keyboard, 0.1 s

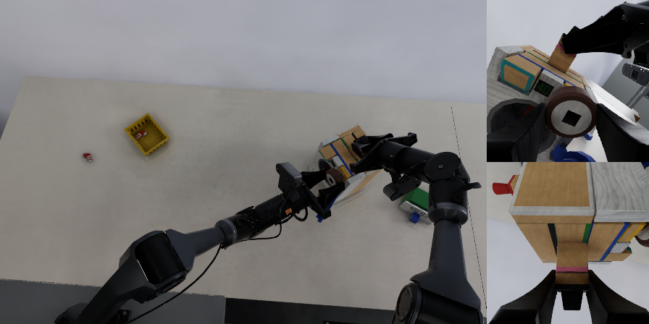R 286 732 351, -33 72 62, -88 0 -47, 31. L 219 791 284, 89 0 46, 40 -49 -77, 51. Camera 966, 0 92 39, 100 0 0

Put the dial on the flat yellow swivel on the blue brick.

R> a7 f3 s3 k1 q1 x31 L> d1 r1 x41
